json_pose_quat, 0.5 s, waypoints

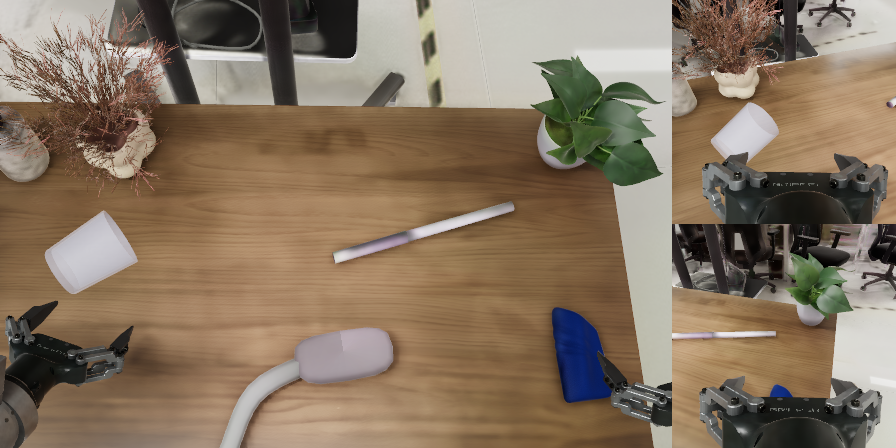R 298 -334 161, 79 23 -57, 26 -96 -3, 102. L 328 334 141, 71 -19 -67, -29 -96 -3, 102. Camera 93 27 996, 39 1 -92, 2 -100 0
{"right": {"position": [0.298, -0.334, 0.161], "rotation": [0.074, -0.880, -0.111, -0.456], "gripper": 0.102}, "left": {"position": [0.328, 0.334, 0.141], "rotation": [0.044, 0.904, -0.141, 0.401], "gripper": 0.102}}

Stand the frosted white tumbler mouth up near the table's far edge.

{"left": {"position": [0.402, 0.341, 0.108], "rotation": [-0.094, 0.929, -0.290, 0.210]}}
